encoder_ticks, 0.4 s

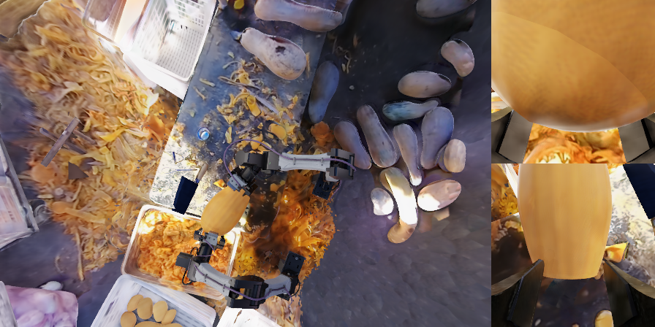R joints 17 98 69 -17 -46 -33, 373 -24 148, 26 83 -49, 95 -32 -4, 70. L joints 11 128 87 -57 62 101, 409 191 31, 11 -88 -46, -99 -10 -5, 87. Camera 328 -4 1307, 5 -12 -99, -92 -39 0
2240,3159,2834,1858,1528,1670,70,2170,3500,3040,1403,2759,3202,87

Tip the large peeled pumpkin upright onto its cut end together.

2300,3136,2740,1977,1622,1749,70,2163,3473,3014,1408,2816,3218,87
